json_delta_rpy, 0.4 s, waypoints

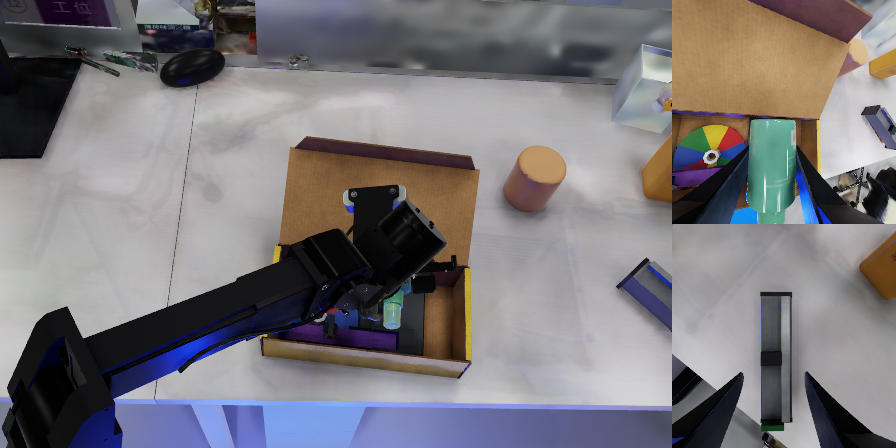R 374 -562 83, 30 29 -91, 69 -72 1, 66. L 371 -106 137, 53 -29 -79, -1 -94 34, 47. Camera -4 -1 857, 51 -3 -86, 6 -100 7

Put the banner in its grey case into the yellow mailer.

{"right": {"position": {"x": 0.0, "y": -0.2, "z": 0.1}}, "left": {"position": {"x": -5.1, "y": -57.6, "z": -22.4}, "rotation": {"roll": -2.2, "pitch": -1.0, "yaw": -0.5}, "grip": 0.02}}
